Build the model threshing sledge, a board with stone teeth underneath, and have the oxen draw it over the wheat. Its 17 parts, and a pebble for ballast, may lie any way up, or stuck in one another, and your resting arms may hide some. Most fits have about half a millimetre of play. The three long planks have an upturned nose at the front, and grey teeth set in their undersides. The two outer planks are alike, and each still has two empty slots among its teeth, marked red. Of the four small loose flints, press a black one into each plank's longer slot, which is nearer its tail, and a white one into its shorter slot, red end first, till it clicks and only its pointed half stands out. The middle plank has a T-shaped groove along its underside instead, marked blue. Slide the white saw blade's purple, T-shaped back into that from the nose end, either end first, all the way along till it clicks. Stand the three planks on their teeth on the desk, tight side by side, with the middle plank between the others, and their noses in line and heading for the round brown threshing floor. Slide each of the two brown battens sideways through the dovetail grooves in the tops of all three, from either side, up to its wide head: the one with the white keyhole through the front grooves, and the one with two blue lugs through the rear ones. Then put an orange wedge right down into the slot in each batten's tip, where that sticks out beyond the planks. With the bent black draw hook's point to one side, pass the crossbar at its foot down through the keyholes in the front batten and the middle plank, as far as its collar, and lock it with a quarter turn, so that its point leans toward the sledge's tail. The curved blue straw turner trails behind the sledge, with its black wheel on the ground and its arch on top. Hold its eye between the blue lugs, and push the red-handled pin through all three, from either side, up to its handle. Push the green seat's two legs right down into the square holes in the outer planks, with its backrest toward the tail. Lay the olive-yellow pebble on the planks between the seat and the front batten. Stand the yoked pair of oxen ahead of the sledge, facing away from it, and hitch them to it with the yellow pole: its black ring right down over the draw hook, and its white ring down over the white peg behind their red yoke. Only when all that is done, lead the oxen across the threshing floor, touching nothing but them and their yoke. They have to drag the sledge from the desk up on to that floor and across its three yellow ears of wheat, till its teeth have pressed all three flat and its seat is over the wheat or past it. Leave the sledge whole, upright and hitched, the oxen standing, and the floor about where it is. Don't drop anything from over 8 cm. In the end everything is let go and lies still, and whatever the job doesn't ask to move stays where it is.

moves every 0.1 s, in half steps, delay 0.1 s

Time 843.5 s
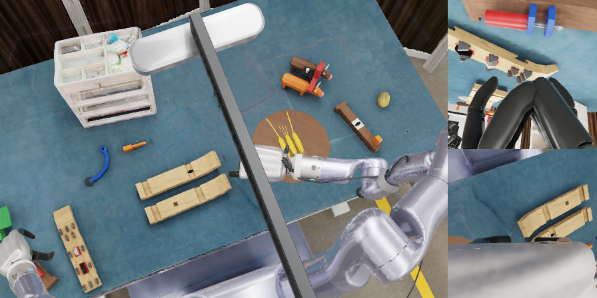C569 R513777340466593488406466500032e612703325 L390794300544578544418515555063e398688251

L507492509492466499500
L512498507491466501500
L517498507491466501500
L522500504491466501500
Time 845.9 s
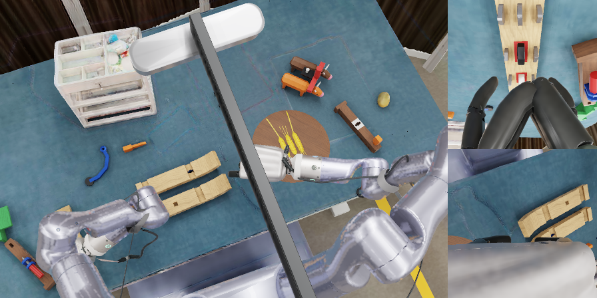C569 R513777340466593488406466500032e612703325 L412801293480590538411500454063e427714292

hold
hold
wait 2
L498514506
L496524509
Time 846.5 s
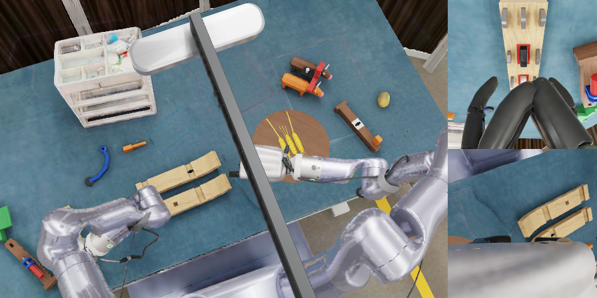C569 R513777340466593488406466500032e612703325 L411802294480590538411500454063e429714293

L498528510
L499522508
L500516506
L500514504
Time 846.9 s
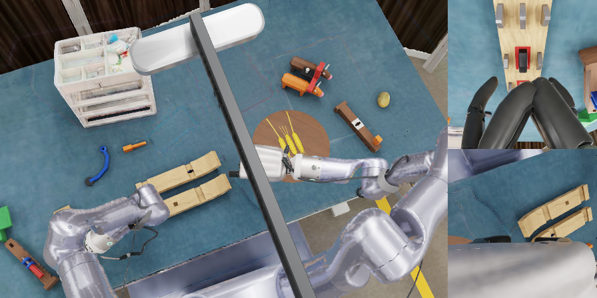C569 R513777340466593488406466500032e612703325 L410806296480590538411500454063e431717293

L500514504
L500514504
L500512504
L501506503
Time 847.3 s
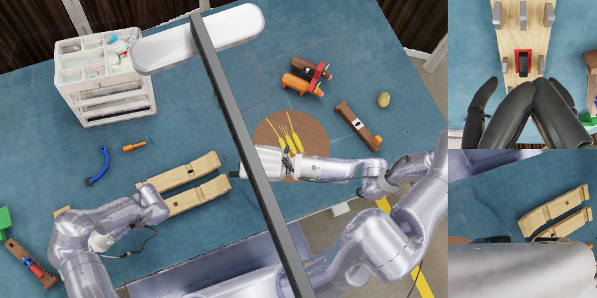C569 R513777340466593488406466500032e612703325 L410808297480590538411500454063e432718293

hold
L502502501500500500482
L500504500500500500482
L502504501500500500483
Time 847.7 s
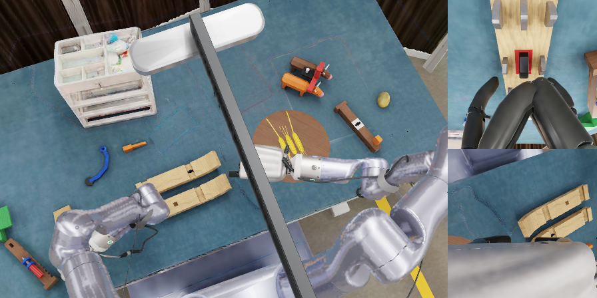C569 R513777340466593488406466500033e612703325 L410808297480590538411500454051e433718293

L502504501500500500491
L503502499500500500460
L503502499500500500461
L503502499500500500461
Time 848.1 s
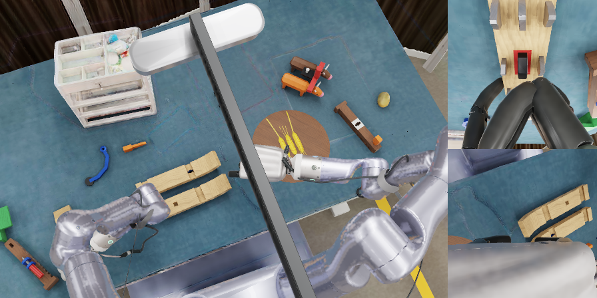C569 R513777340466593488406466500033e612703325 L410809297480590538411499454043e433718293

L503502499501500498461
hold
hold
hold
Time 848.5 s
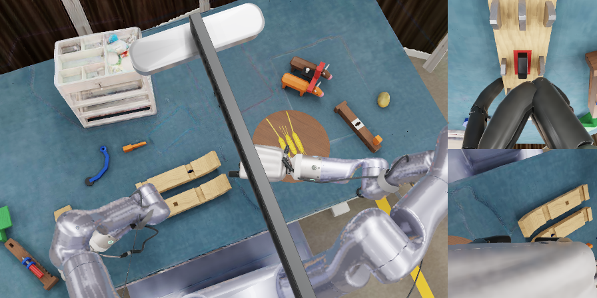C569 R513777340466593488406466500033e612703325 L410809297480590538411500454043e432717293

hold
R484478498498496516508 L503472499
R466456493496492531508 L503444499
R455446488498490538510 L512432509501506487490
R455446488496490537509 L529438518504510474490
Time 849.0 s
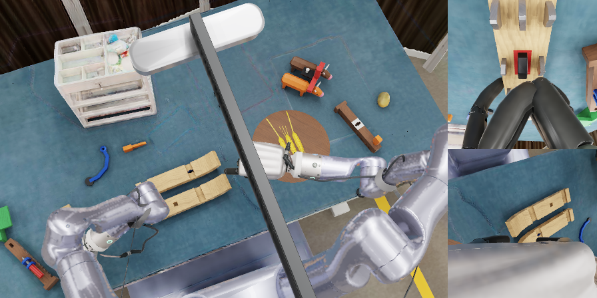C569 R508769339451585484414450498038e609707326 L413801297486591539410505456043e427712293

R457446489496490537511 L535448520504510469490
R455444488498490538509 L535456520504510467490
R455444488498490538511 L537458521506510468490
R455444488498490538509 L538458519506510468490
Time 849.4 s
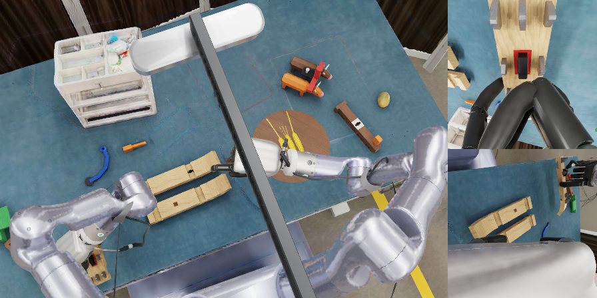C569 R500758337431569477430429494049e603717328 L422792301512590541411528464043e418700289

R455444488496490537509 L538460519507510466490
R455444488496490537508 L538460519507510466490
R457444489498490538506 L537460521504508467490
R455444488498490538500 L539460522504508467490
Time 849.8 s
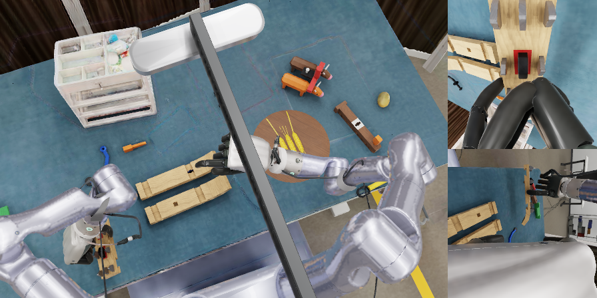C569 R491747335417548470452413493055e594726328 L431784305538583541418551473043e411692283

R473466491497494523500 L539460522506508468490
R491488496499500508500 L539460520506508468490
L540462518505510465490
L539462520505510465490
